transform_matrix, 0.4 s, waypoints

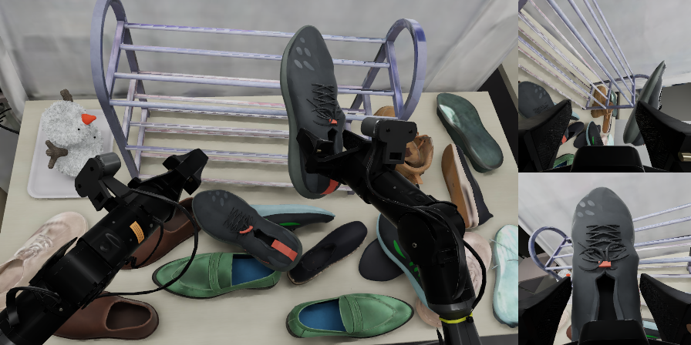R 337 -171 466, 84 38 -39, 21 -88 -42, 87. L 283 55 457, 77 -47 -43, 14 -54 83, 82. Camera -3 6 1046, 43 -10 -90, -5 -99 9
right matrix: 0.507 0.208 0.836 0.337 -0.273 -0.882 0.385 -0.171 0.818 -0.423 -0.390 0.466; gripper: 0.087
left matrix: 0.625 0.138 0.768 0.283 0.699 -0.537 -0.472 0.055 0.348 0.832 -0.432 0.457; gripper: 0.082

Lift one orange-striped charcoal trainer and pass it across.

right matrix: 0.681 0.387 0.621 0.289 -0.117 -0.780 0.615 -0.081 0.723 -0.492 -0.486 0.429; gripper: 0.046
left matrix: 0.625 0.139 0.768 0.283 0.699 -0.537 -0.472 0.055 0.347 0.832 -0.433 0.457; gripper: 0.081
